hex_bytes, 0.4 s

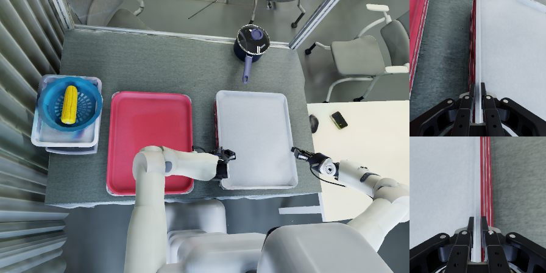R 617 1048 283, -31 77 56, 94 34 4, 12. L 272 1049 268, 25 77 59, 94 -34 4, 12. Camera 1140, 19 94 29, 98 -19 0

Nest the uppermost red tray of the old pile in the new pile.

80A7F78058058197F9A987F68057FF800800800A8D
